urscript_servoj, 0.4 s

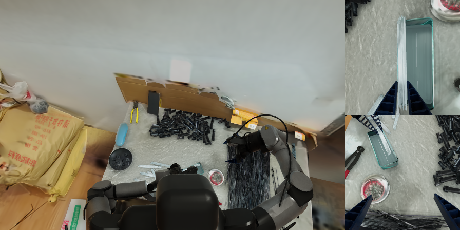R joints -46 -73 46 -65 59 -75 -6, 394 -311 172, 2 59 -81, 100 -4 0, 97. L joints -41 24 -69 -108 -167 -67 -106, 322 -73 65, 43 -39 -81, -88 -38 -29, 13. Camera -12 15 1313, 49 -3 -87, -4 -100 2
servoj([-0.8003, -1.2762, 0.8023, -1.1427, 1.0356, -1.3108, -0.1003]) # right
rq_move(9) # right
servoj([-0.7089, 0.4225, -1.2093, -1.8769, -2.9191, -1.1624, -1.8499]) # left
rq_move(221) # left

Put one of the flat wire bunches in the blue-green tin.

servoj([-0.7535, 0.3954, -1.2607, -1.8475, -2.9439, -1.1672, -1.9089]) # left
rq_move(255) # left
